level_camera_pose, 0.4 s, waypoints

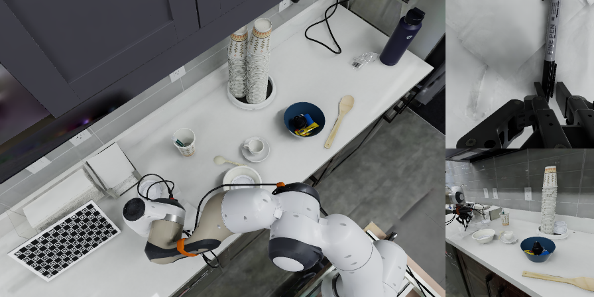R -296 1222 238, -1 100 -1, 14 0 -99, 19. Camera 1241, -4 90 44, 100 5 0
R426805310499600499514500401019

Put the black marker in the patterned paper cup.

R425807310499600500514500401019
